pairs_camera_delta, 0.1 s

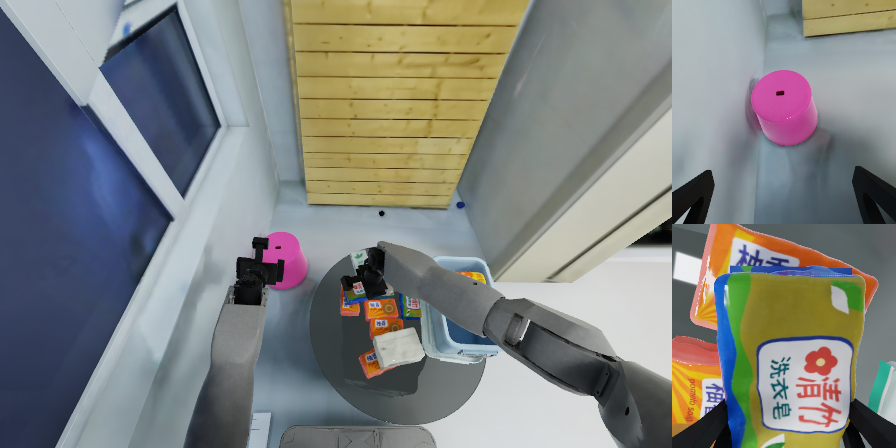R 108 229 942, -13 64 76, -29 -76 59, 63. L -228 121 852, -8 -22 97, 99 10 10, 89. Base. Camera 942, -1 -62 -78

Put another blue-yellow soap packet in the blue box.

R: position x=+0 y=-5 z=-17 rotation rx=-0.7 ry=+0.1 rz=-0.4 grip=-20 | L: position x=+0 y=+0 z=+0 rotation rx=-0.1 ry=+0.0 rz=+0.0 | base forward=+0 left=+0 turn_left=+0.0
